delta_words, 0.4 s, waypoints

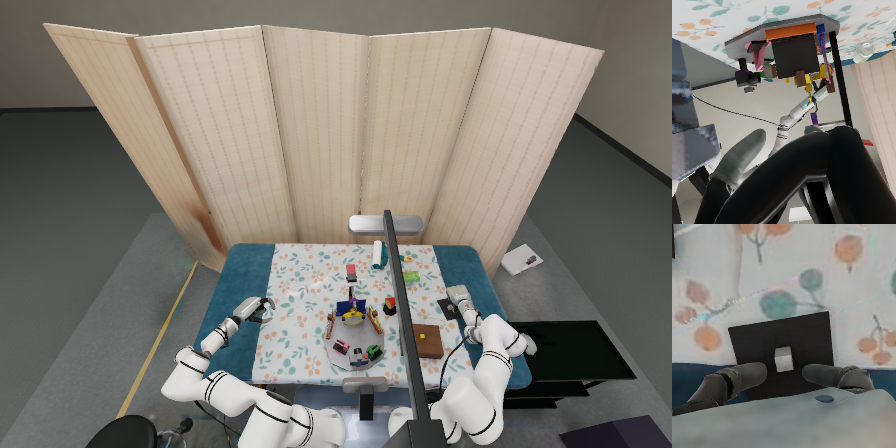R 523 1171 612, 0 100 1, -4 -1 100, 31, tips 1 94 117, -11 124 144, -15 84 77, -31 79 71, -50 84 67. L -269 1032 504, 95 30 -8, 14 -20 97, 31, tips 26 95 122, 49 121 140, 39 79 81, 55 75 68, 71 79 61. Camera 1216, -1 72 70, 100 1 0

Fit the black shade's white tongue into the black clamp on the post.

R left 1 down 27 near 1 tipaway 0 open 5t500500500i500499500 L right 0 tipaway 0 open 6t500500499
